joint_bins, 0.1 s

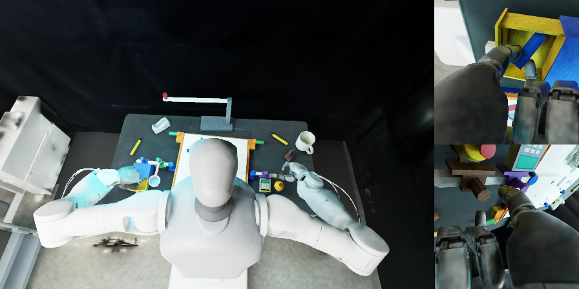R joints 94 -113 -30 125 -86 -3 -11, 288 -352 119, 10 38 -92, -90 43 8, 36, tips -49 -74 200, -45 -120 200, -24 -78 97, -3 -79 92, 16 -86 81. L joints 69 -103 -14 106 -143 -28 32, 227 416 75, 7 8 -99, 68 -73 -1, 12, tips -41 87 191, -41 108 191, -24 80 99, -4 81 93, 14 86 82. Camera -173 -13 1281, 47 1 -88, 2 -100 1

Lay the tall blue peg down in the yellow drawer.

128 128 128 128 128 128 128 104 128 128 128 128 128 128 128 128 128 128 128 128 128 128 128 128 128 128 128 128 127 129 57 127 126 129 127 130 129 128 128 128 128 128 128 128 128 128
